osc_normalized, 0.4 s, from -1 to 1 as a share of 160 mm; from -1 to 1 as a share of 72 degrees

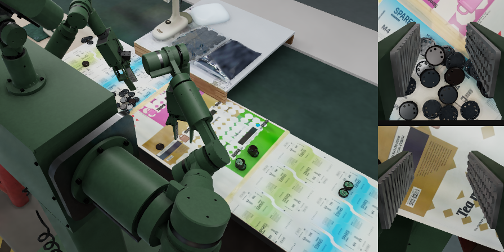R 408 -33 63, 0 0 -100, 42 -91 1, 44. L 453 254 110, 22 -26 -94, -77 -64 0, 37. Camera -212 -578 1022, 52 43 -74, 65 -76 0

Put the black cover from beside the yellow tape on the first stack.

[-0.269, 0.390, -0.099, 0.000, 0.000, 0.000, -0.08, 0.000, 0.000, 0.000, 0.000, 0.000, 0.000, 0.11]
